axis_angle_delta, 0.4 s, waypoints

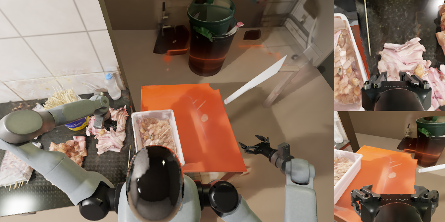R 298 -459 237, 74 33 -59, 38 -92 -3, 102. L 407 286 140, -1 0 -100, 9 100 0, 30. Camera -91 -23 1201, 51 -1 -86, -3 -100 0

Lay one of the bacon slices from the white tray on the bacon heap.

left position: -0.4 1.2 -3.7; rotation: 0.56 -0.53 -0.63 0.3; gripper: 2.6
